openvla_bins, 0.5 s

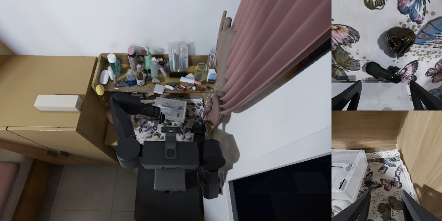R 240 84 1264, 11 -66 75, 99 10 -5, 43. L -65 78 1384, 0 31 95, -99 -14 5, 69. Camera 1303, 1 -46 -89

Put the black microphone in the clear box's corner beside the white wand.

128 128 128 128 128 128 113 127 133 137 129 128 129 179
